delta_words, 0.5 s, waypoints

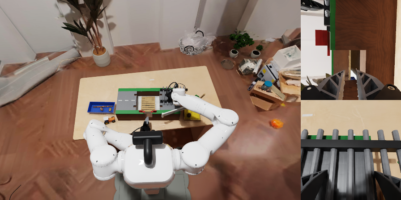R 156 1138 723, 0 82 58, 100 1 -2, 72. L -49 1179 551, 17 21 96, 0 98 -22, 13. Camera 1273, -2 86 52, 100 2 0

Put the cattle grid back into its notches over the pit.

R down 1 tipaway 0 close 25 L near 1 tipaway 0 close 1
